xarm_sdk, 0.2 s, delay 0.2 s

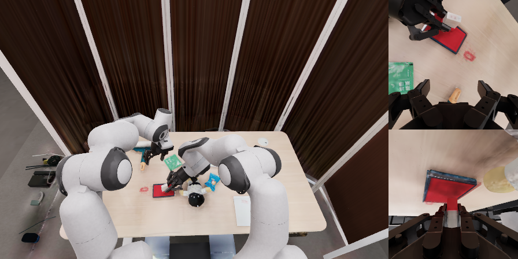R 425 125 50, -37 73 -57, -90 -44 3, 17. L 541 196 143, -27 23 -94, -52 79 34, 85. Camera -105 19 1128, 67 -4 -74, -2 -100 3
right.set_servo_cartesian([424.6, 125.2, 49.7, 177.4, 55.3, -66.2])
right.set_gripper_position(174)
left.set_servo_cartesian([541.0, 196.2, 142.6, 160.1, -5.4, -144.6])
left.set_gripper_position(848)

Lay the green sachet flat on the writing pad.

right.set_servo_cartesian([435.2, 134.7, 32.5, 179.6, 55.1, -64.4])
right.set_gripper_position(562)
left.set_servo_cartesian([541.1, 196.3, 142.6, 160.2, -5.5, -144.6])
